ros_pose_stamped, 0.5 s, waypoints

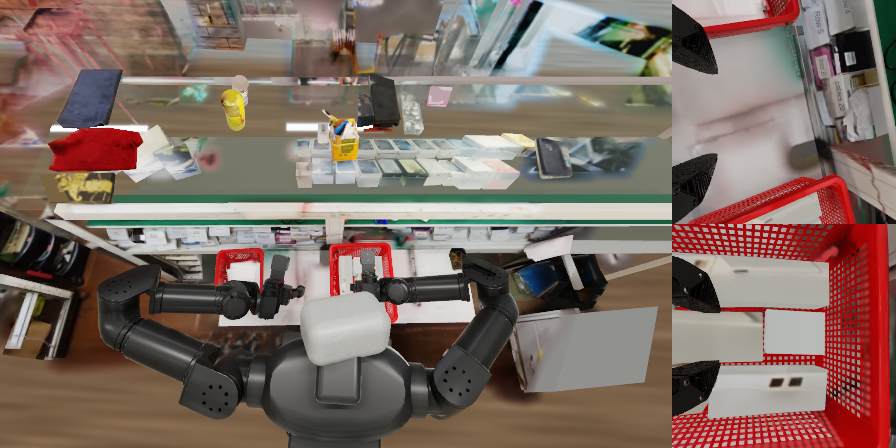R 319 -86 57, 25 3 -97, 8 -100 0, 45. L 288 189 163, 41 -7 -91, -17 -99 0, 79. Camera 51 7 1280, 40 2 -92, 6 -100 0
right_pose: {position: {x: 0.3189, y: -0.0861, z: 0.0571}, orientation: {x: -0.991, y: -0.041, z: -0.129, w: 0.007}}
right_gripper: {position: 0.0454}
left_pose: {position: {x: 0.2883, y: 0.1891, z: 0.1634}, orientation: {x: 0.973, y: -0.083, z: 0.215, w: 0.019}}
left_gripper: {position: 0.0790}

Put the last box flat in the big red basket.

right_pose: {position: {x: 0.3195, y: -0.0862, z: 0.0522}, orientation: {x: -0.991, y: -0.040, z: -0.130, w: 0.007}}
right_gripper: {position: 0.0571}
left_pose: {position: {x: 0.2883, y: 0.1891, z: 0.1635}, orientation: {x: 0.973, y: -0.083, z: 0.215, w: 0.018}}
left_gripper: {position: 0.0793}
